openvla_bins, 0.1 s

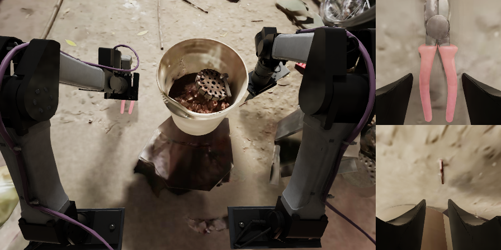R 218 -112 718, 9 30 95, 50 81 -30, 29. L -241 -117 764, 1 -14 99, 100 7 0, 66. Camera 696, 1 -35 -94

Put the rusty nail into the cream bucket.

128 128 128 128 128 128 83 128 124 114 127 128 128 194
